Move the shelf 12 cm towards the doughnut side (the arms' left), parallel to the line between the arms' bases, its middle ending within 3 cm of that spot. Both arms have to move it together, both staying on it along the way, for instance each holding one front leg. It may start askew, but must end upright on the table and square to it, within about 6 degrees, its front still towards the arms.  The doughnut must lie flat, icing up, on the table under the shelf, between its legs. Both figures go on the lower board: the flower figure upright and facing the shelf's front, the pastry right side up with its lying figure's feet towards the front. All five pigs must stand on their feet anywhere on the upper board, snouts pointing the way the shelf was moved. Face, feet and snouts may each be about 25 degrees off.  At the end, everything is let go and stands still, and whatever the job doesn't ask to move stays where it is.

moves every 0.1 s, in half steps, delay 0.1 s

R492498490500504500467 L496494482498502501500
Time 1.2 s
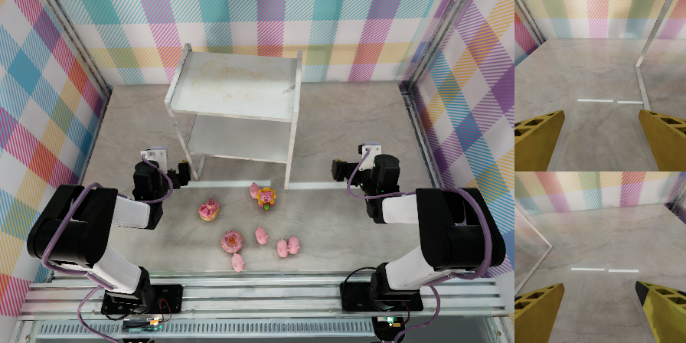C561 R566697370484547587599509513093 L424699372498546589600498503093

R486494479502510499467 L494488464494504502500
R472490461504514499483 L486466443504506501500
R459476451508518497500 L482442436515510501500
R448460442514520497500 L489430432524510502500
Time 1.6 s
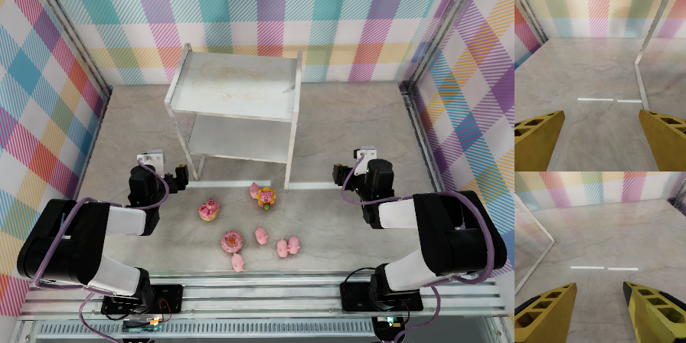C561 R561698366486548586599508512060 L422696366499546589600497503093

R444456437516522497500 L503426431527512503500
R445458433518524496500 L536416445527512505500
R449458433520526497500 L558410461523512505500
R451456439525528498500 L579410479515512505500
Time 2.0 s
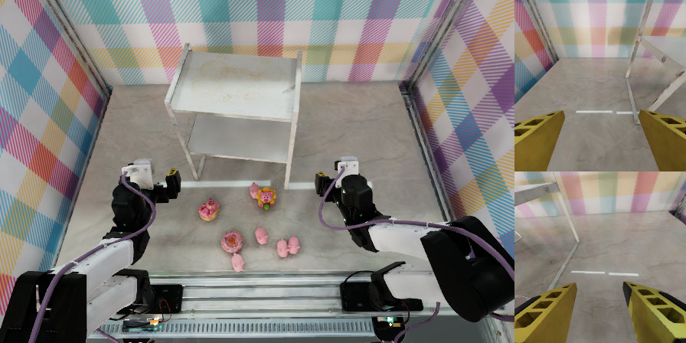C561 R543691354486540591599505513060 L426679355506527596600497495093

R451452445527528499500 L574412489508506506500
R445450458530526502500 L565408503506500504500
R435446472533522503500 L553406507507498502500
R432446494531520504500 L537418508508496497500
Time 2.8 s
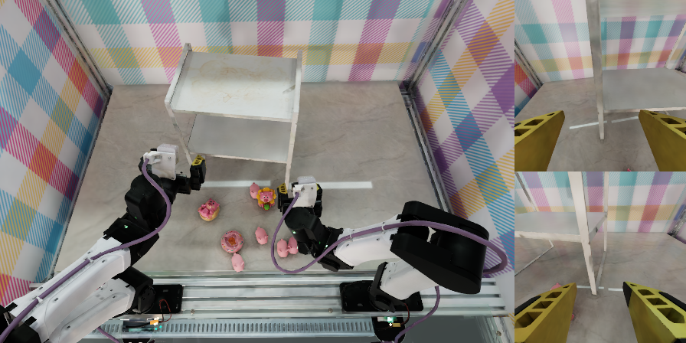C561 R518685344490521597599498511060 L444660355515520597599501485093

R491480505509508501500 L501476504502496495500
R498478505508506504500 L501474504504498494500
R495478504508506504500 L501472504504498494500
R495482504507504502500 L501476504505498496500
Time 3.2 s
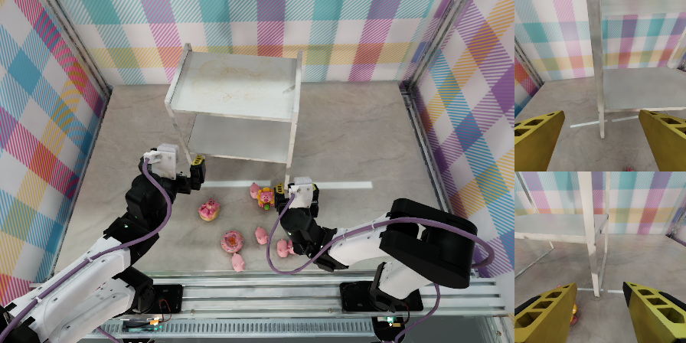C561 R518684344491520598600498510060 L444659355514521597599500486093

R495482504506504500500 L501484502
R497486503 L500494500
R496492501
hold
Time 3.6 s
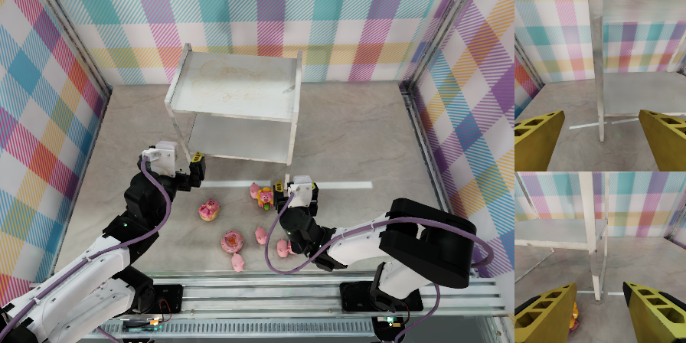C561 R517682345492517598600498508060 L444657355513519597599500487093

hold
hold
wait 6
R488500521501498502495 L506490523505502496495
R478500540501494504495 L510482547511504494495
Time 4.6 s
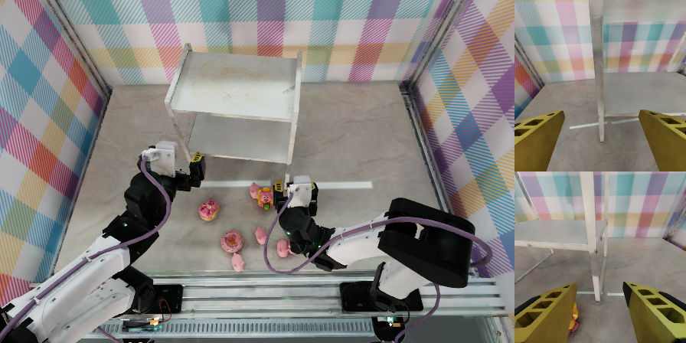C561 R516682345493517598600498508058 L444657355513519597599499487091

R477504557501494502490 L511488562509502495490
R483506561499494503490 L508492565508502497490
R489508548499494503490 L506500549504504499490
R491508535498494501490 L502496537504502499490
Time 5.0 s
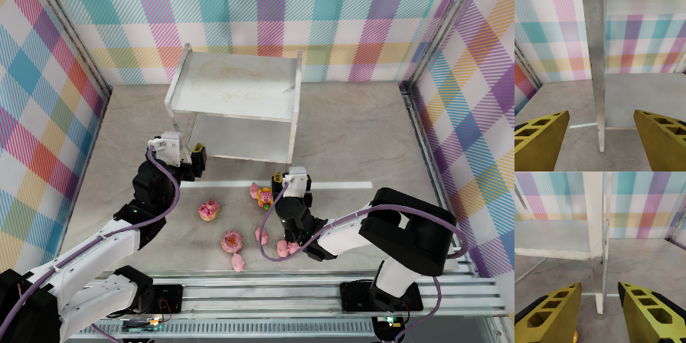C561 R515683354495517598600498506044 L445660364512520597599499488078

R494506519498494501490 L502494523504504499490
R493504511499494503490 L502496512502504499490
R494502506499494503490 L501496508502504499490
R495502504499494503490 L502496506503504501490
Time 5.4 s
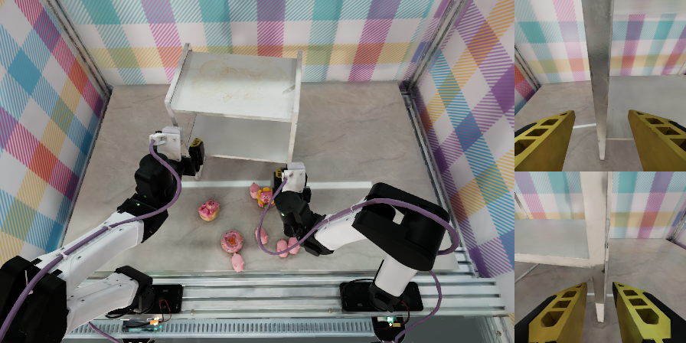C561 R515684356495517598600498506031 L446659366512520597599499488064

R495502504499494503490 L500498506503502501490
R496502506499494503490 L500498506503502501490
R497502503498496501490 L499500504503502501490
R499502503498498501491 L501500504501502502490
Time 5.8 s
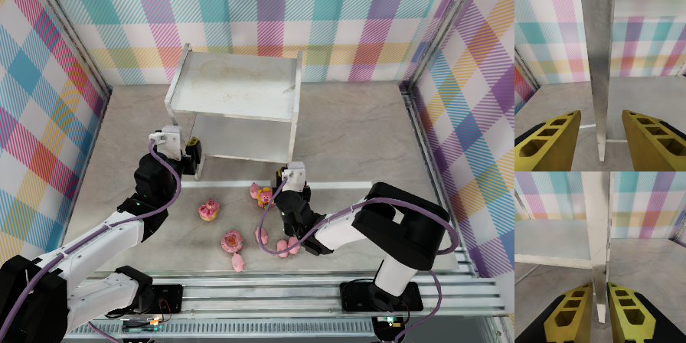C561 R514684356493517598600498507015 L446659367512519597599498488049

R498502501500498500495 L501500502501502502490
L500502500501502502490
L500500500501500502490
L500500500500500500490
